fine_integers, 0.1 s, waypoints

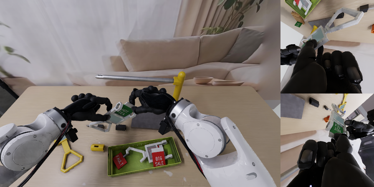R 445 28 273, -7 93 -36, -100 -8 -4, 1, tips 1 -145 194, 15 -150 191, -4 -123 119, -5 -129 104, 21 -117 96. L 441 104 238, 1 -87 -50, 100 2 -1, 8, tips -6 146 201, 10 156 184, -4 127 108, 4 136 94, 15 128 80. Camera 162 -9 622, 70 1 -72, 0 -100 -1
44456,2814,27333,-15577,13945,10309,82,110,-14513,19361,1454,-14965,19082,-371,-12315,11937,-474,-12879,10383,2057,-11739,9641,44121,10413,23754,15606,16000,-9148,822,-624,14557,20074,983,15634,18408,-396,12740,10756,435,13606,9398,1483,12791,8009

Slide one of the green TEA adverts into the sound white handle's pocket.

44181,6002,24194,-15604,13969,10439,0,95,-14521,19360,1451,-14974,19088,-371,-12315,11937,-475,-12879,10383,2061,-11737,9645,44214,10459,23660,15559,15975,-9132,0,-697,14574,20075,962,15687,18450,-395,12740,10758,437,13604,9399,1482,12791,8008
